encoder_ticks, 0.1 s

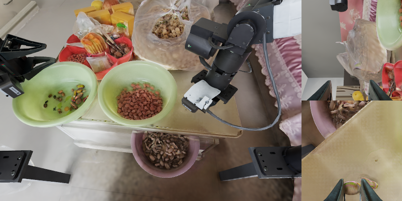R joints 51 96 62 -57 -12 -83, 150 -180 57, -17 12 -98, 71 70 -4, 19. L joints -6 74 12 60 70 90, 228 236 184, 23 -97 0, -1 0 -100, 40. Camera -68 -20 437, 53 -2 -85, -2 -100 1
2627,3136,2758,1394,1914,1099,19,1976,2887,2190,2732,2847,3074,40

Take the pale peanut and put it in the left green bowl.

2624,3120,2768,1382,1914,1097,15,1976,2887,2190,2732,2847,3074,41
